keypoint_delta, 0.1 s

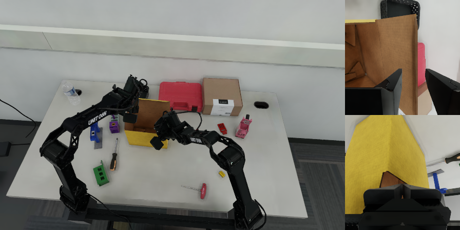R -53 949 518, -58 70 41, -59 0 -81, 0. L -153 797 602, 8 76 64, 14 -65 75, 26. Camera 1136, 2 84 55, 100 -2 0

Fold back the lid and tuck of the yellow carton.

R500503500502502498502502498 L504498503495502498498497504
